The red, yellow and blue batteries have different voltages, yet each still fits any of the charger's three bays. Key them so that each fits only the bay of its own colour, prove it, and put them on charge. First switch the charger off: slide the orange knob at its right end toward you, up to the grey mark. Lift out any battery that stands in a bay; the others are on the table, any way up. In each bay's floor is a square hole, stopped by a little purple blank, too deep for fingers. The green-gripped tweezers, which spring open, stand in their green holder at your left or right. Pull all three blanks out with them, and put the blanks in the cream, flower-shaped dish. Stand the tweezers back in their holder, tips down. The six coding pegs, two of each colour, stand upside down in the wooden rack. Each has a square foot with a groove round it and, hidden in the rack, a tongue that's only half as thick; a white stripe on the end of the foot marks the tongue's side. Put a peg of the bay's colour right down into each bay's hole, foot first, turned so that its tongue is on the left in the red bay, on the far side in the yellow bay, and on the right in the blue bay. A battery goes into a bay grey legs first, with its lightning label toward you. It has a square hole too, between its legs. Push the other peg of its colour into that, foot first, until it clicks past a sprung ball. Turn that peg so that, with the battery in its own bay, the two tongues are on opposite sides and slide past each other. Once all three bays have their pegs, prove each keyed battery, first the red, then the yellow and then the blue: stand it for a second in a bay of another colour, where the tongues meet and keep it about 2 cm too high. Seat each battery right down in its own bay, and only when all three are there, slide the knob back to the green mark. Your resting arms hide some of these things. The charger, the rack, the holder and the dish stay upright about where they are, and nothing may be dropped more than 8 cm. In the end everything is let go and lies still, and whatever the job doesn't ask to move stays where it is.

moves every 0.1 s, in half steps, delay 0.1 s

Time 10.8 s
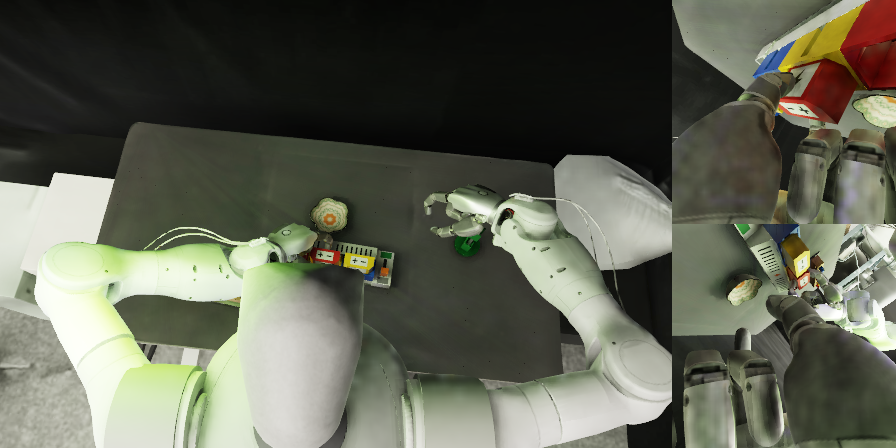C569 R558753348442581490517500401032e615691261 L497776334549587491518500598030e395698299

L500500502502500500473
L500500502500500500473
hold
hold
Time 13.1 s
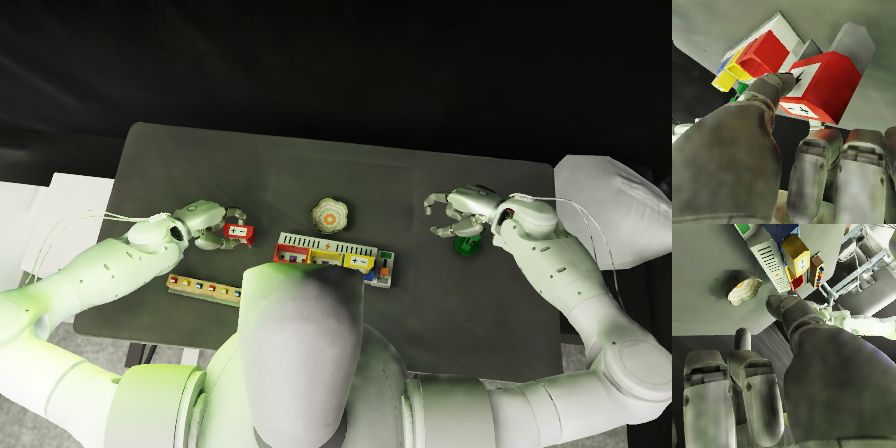C569 R558753348442581490517500401032e615691261 L445775348549587494512500599030e374691275

L496544502
L500528500
L500512500
hold
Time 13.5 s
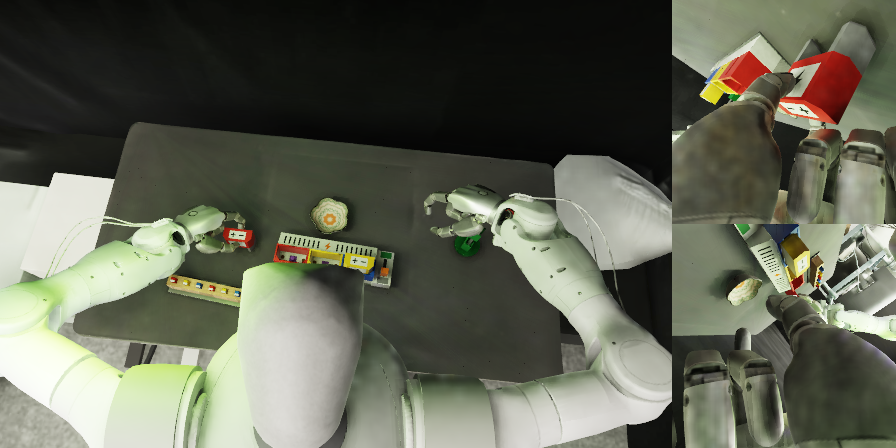C569 R558753348442581490517500401032e615691261 L444783348549587494512500599030e376694279

hold
hold
L502500500500500498529
L500500500500500500529
L500500500500500500523
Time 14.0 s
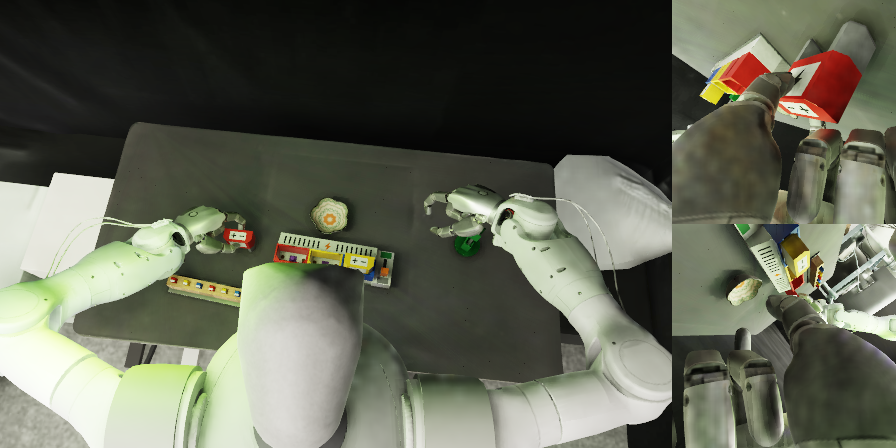C569 R558753348442581490517500401033e615691261 L444783348550587494512500599041e376694279

L500500500500500500505
hold
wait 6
L490480500
L480460503
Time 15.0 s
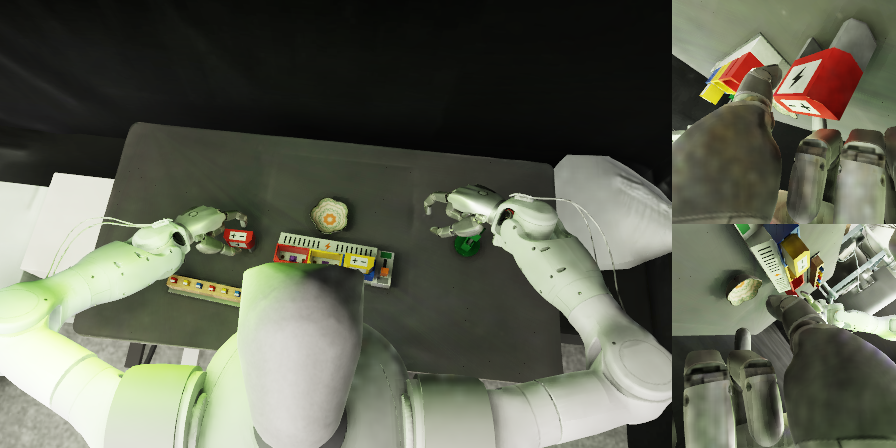C569 R558753348442581490517500401033e615691261 L443782348550587494512500599054e376693278

L476454505
L476454503
L536468490500500498500
L595480478500502496500
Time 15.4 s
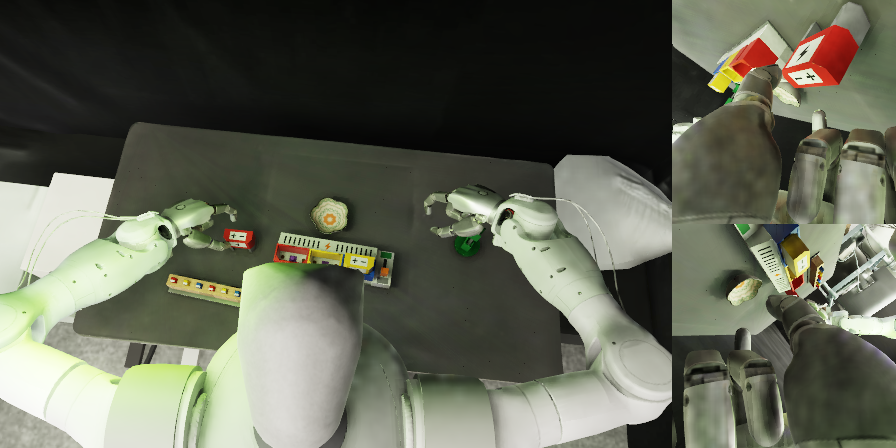C569 R558753348442581490517500401033e615691261 L441774348550587494512500599054e373691273

L611484475500504496500
L611486473500504496500
L611486473498504494500
L611486473498504494500
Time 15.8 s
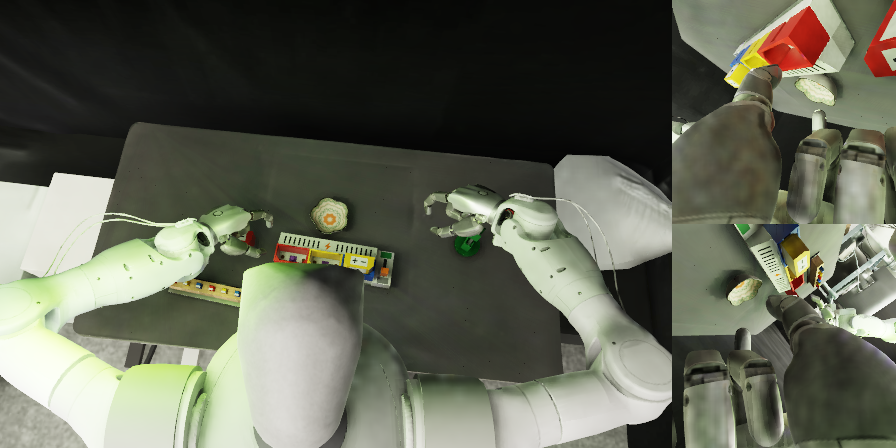C569 R558753348442581490517500401033e615691261 L464770343552585493514500599054e377691281

L611486473
L611488473500502496500
L613486473500504494500
L613486471498504496500
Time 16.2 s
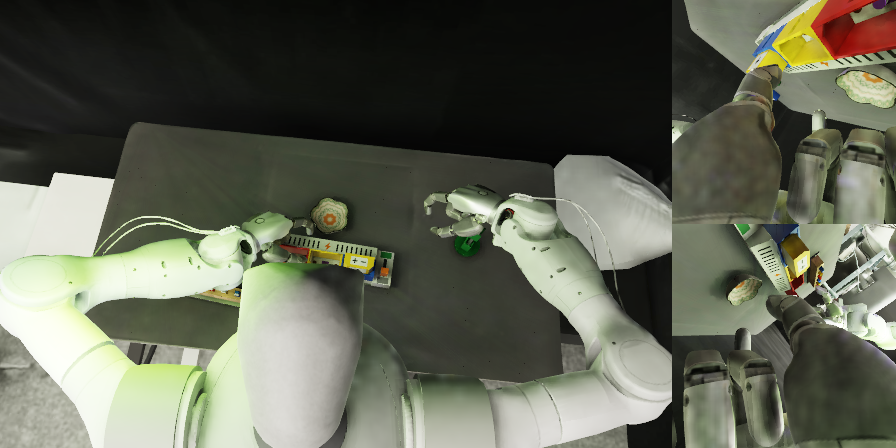C569 R558753348442581490517500401033e615691261 L489767337555583491516500599055e387692292

L597506476498504498500
L583526480500504498500
L546518488
L512504493
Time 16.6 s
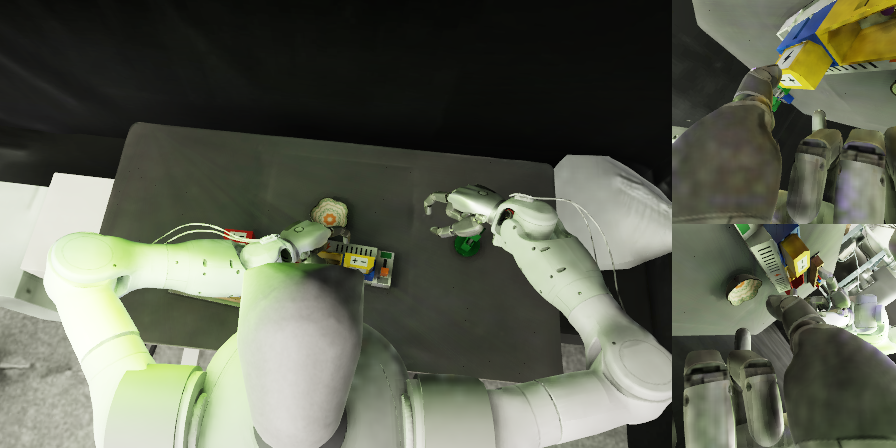C569 R558753348442581490517500401033e615691261 L507769333556582489518500598055e399696302

hold
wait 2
L512514497502498498500
L524526495
L528534493
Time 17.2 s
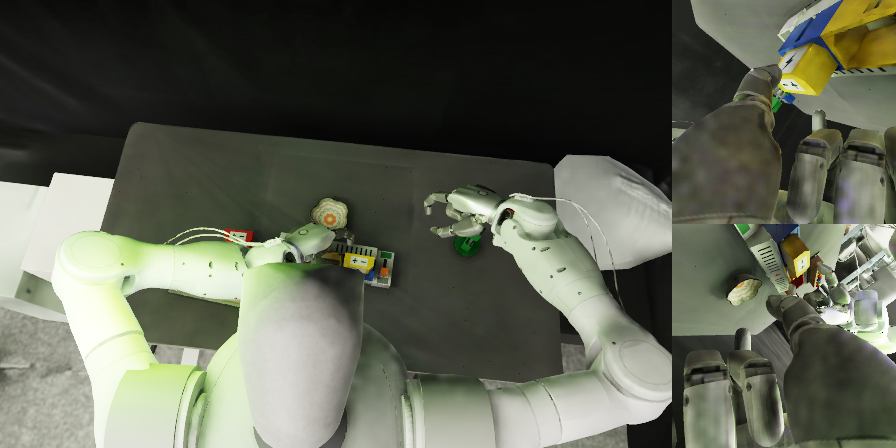C569 R558753348442581490517500401033e615691261 L510771332557582491517499598055e402698304

L528536495
L516520495500500500460
L504504498500500500460e510494506
L500500500500500500472e506490504
